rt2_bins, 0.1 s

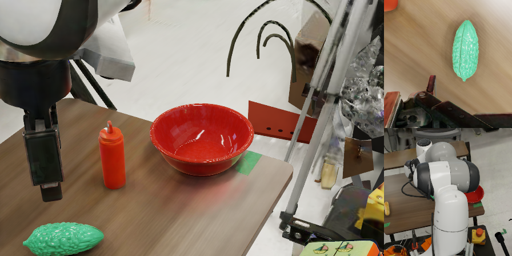R 619 23 127, 0 0 -100, -72 70 0, 88. Camera 200 389 556, 43 -70 -56, -85 -52 0

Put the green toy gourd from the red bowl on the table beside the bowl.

1 128 128 128 128 128 128 0
